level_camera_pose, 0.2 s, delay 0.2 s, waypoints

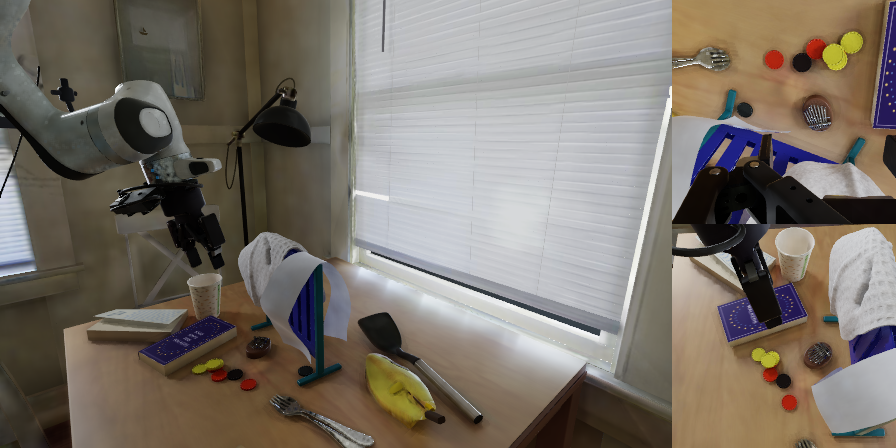R -255 247 663, 25 97 1, -76 19 62, 81. Camera 481, 0 24 97, 100 1 0
R436562416525597501424519562081

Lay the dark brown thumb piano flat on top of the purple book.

R441576421526596506427516567081
